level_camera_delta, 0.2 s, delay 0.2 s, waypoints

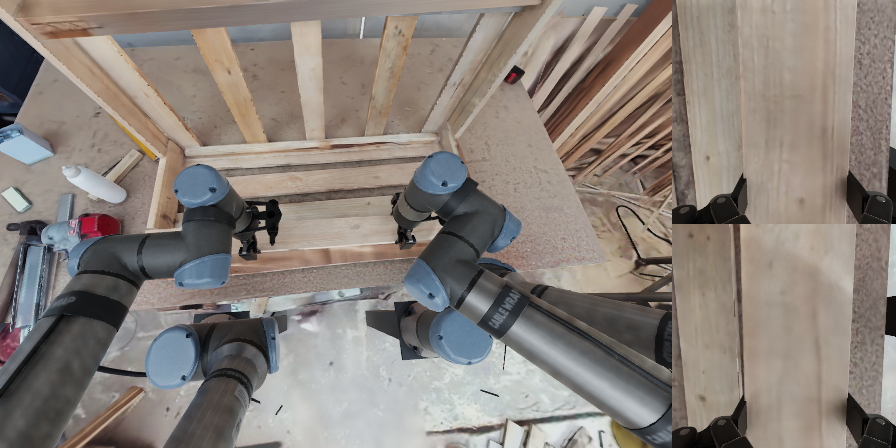R 194 645 218, 1 100 0, 9 0 -100, 81. L -205 646 187, 1 100 1, 8 0 -100, 81. Camera 761, 3 94 34, 100 -3 0

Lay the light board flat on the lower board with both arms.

R489576465500502499459 L489575460500504497460
